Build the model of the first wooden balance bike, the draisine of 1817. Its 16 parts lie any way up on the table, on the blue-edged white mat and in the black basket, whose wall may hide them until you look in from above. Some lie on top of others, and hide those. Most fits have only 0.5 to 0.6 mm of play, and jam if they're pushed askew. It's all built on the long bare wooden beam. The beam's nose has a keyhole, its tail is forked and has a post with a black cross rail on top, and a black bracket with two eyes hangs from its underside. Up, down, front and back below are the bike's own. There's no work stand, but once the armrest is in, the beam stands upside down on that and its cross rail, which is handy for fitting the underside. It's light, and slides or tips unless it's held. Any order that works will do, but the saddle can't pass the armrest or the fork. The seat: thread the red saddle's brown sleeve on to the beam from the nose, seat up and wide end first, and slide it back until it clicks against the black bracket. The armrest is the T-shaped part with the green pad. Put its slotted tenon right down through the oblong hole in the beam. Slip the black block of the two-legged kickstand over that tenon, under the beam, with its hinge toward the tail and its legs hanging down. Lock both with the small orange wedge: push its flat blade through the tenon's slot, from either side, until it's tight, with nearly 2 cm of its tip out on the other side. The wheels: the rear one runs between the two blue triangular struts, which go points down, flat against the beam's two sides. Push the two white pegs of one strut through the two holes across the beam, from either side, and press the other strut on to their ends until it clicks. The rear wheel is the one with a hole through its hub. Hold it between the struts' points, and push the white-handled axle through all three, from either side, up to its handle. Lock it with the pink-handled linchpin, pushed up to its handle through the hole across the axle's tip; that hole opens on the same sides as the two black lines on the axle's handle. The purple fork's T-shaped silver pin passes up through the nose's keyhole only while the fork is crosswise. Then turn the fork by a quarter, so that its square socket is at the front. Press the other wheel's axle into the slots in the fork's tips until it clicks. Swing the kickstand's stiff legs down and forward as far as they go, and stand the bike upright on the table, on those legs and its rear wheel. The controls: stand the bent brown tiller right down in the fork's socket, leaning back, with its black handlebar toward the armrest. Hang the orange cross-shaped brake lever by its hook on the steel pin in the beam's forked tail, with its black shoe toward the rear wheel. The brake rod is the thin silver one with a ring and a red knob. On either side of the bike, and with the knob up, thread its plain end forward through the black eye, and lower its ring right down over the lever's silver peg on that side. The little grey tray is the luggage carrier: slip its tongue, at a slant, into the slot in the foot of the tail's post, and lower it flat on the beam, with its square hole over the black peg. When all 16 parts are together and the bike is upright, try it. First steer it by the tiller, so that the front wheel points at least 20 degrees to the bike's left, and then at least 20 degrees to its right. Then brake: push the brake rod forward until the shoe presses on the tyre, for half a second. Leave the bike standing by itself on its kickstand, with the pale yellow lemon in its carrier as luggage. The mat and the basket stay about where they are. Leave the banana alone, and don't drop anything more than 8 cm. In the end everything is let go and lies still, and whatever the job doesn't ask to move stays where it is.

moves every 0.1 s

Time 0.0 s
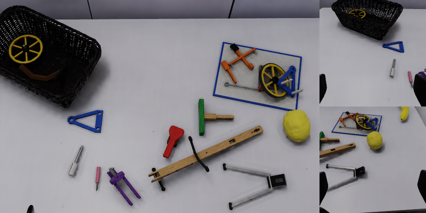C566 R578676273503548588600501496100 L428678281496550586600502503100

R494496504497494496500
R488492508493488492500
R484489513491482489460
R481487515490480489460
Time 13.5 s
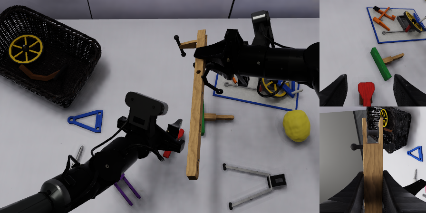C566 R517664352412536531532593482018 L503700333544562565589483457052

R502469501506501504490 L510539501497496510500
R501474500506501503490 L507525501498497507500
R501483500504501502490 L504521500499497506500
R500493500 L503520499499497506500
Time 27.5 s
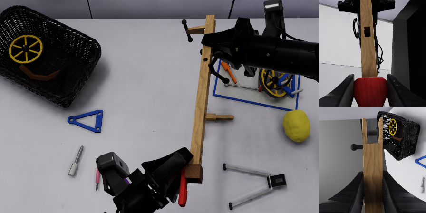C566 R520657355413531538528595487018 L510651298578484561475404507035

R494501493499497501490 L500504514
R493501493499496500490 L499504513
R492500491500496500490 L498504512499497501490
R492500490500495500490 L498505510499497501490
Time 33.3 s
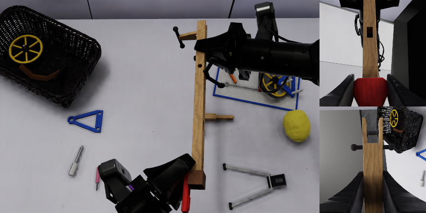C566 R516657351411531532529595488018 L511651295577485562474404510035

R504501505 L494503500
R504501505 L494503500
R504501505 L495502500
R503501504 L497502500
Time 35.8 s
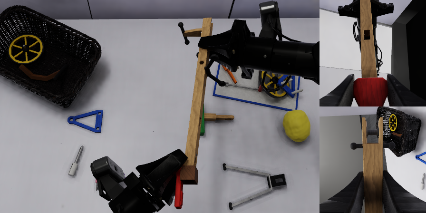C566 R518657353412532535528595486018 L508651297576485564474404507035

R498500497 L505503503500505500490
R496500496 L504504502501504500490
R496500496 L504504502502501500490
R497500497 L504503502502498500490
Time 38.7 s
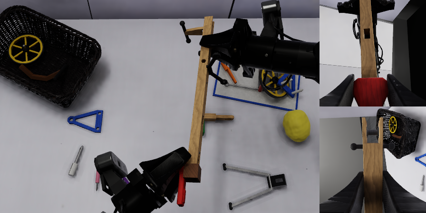C566 R519657354412532536528595486018 L510651298577485561475403507035

R497500496 L502500503
R497500496 L504502502
R498500496 L503505502
R498500496 L502507502
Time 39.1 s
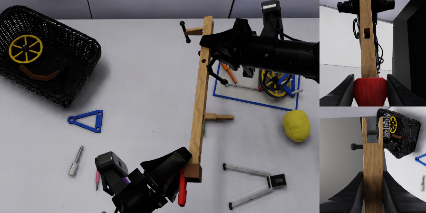C566 R519657354412532536529595487018 L510651298577485561475403507035

R498500497 L499507503
R498500497 L496507503
R498500497 L494505503
R498500497 L493502504
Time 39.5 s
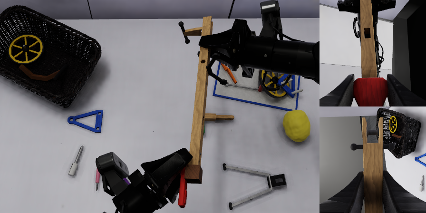C566 R518657353412532535529595487018 L510651297578484561475403507035

R499500498 L495499505
L497498505
L498501505
L499504505
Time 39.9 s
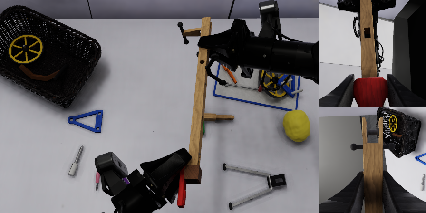C566 R518657353412532535529595487018 L510651297578485560476403507035

L499503505
L499503505
L499503505
L499503505
L499503505
L499503505
L498503505
L498503505
L498503505
L498503505
L498503505
L498503505
L498502505
L498502503499500500490
L498501501499502501490
L498502502501500501490
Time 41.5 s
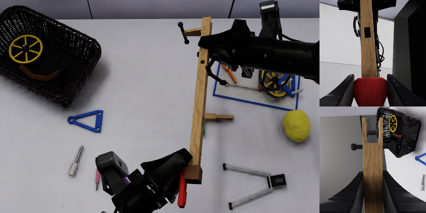C566 R518657353412531535529595487018 L510651297579485560476403507035

L497502503502497500490
L497502503501495500490
L497502504500494501490
L496501506497494501490
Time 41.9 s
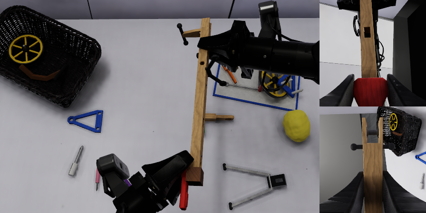C566 R518657353411531534529595488018 L511651296578485561476403506035

L495502509495495501490
L496503509495499501490
L496503509496502500490
L496504510498502500490
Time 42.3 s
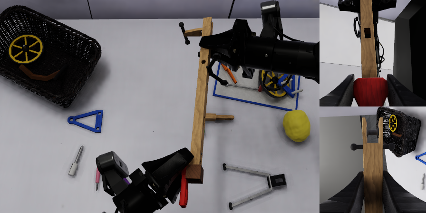C566 R519657354412531535528595486018 L511651297579486560477403508035

L497505509501502500490
R497500498 L497505508502499500490
R496500497 L497504507503496500490
R496500497 L496503507502494500490
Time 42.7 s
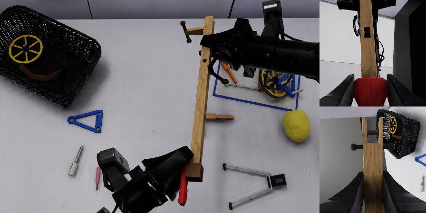C566 R519657354412532536528595486018 L511651298580485559476403507035

R496500496 L496502508500492500490
R496500496 L496503509499495501490
R496500497 L496503511498497501490
R496499497 L496503511497498500490
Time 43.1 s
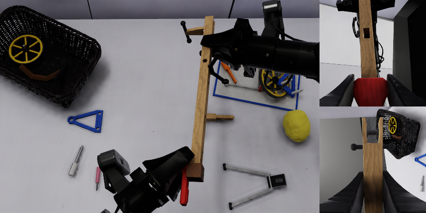C566 R519657354412532536528595486018 L511651298579484560476403506035

R496499496 L496503510498498500490
R495499496 L495503509498498500490
R495500495 L495503509498497500490
R494500495 L495504509498497500490
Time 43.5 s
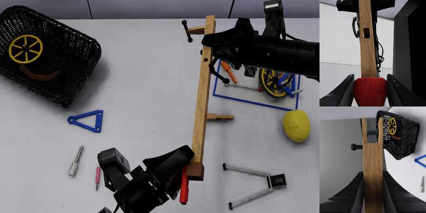C566 R520657354413532537528595486018 L511651298579484559476403506035

R494499495 L495503508498497500490
R494499495 L495503508498497500490
R494499495 L495504509498497500490
R494500495 L495503508498497500490
R494499495 L495503508498497500490
R494499495 L495503509498497500490
R494500495 L495504508498497500490
R494499495 L495504509498497500490
R494500495 L495502509498497500490
R494500495 L495500509498497500490
R494499495 L495500509498497500490
R494499495 L495499509498497500490
R494499495 L497501508498497500490
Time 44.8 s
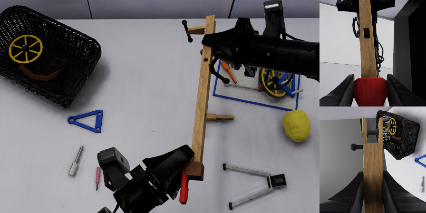C566 R520657354413532537528595486018 L511651298579485559476403507035

R494499495 L499503508498497500490
R494499495 L499506508498497500490
R494500495 L498508507498497500490
R494499495 L495507507498497500490
R494499495 L492505508498497499490
R494499495 L491504508498497500490
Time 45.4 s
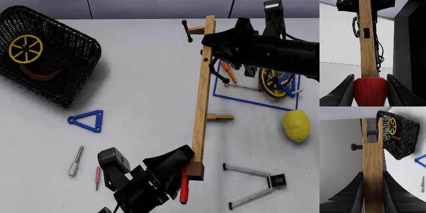C566 R520657354413532537528595486018 L511651298579485559476403507035

R494500495 L491503509498497500490
R494499494 L493502509498497500490
R494499494 L495500508498497500490
R494499494501497500490 L495502508498496500490
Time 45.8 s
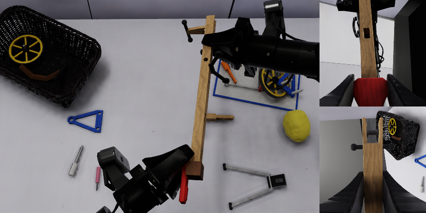C566 R520657355413532537528595486018 L511651299579485559476403507035

R494499494501497500490 L496504508498496500490
R494500494501497500490 L496504508498497500490
R494499494 L496504508498497500490
R494499495 L496504508498497500490
R494499494 L496504508498497500490
R494499494 L495504508498497500490
R494499495 L496504508498497500490
R494499495 L496504508498497500490
R494499494 L496504508498497500490
R494499494 L496504508498497500490
R494499495 L496504508498497500490
R494499495 L496504508498497500490
R494499495 L496504508498497500490
R494499494 L496504508498497500490
R494499494 L497503503
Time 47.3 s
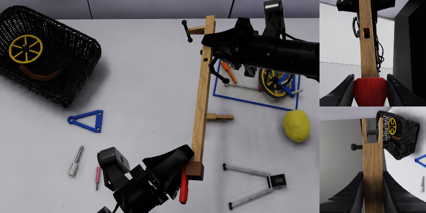C566 R520658354413532537528595486018 L511651298579485559476403507035

R494499495 L498502499499498500490
R494499495 L498501497
R495499496 L498501497
R496499497 L497501496
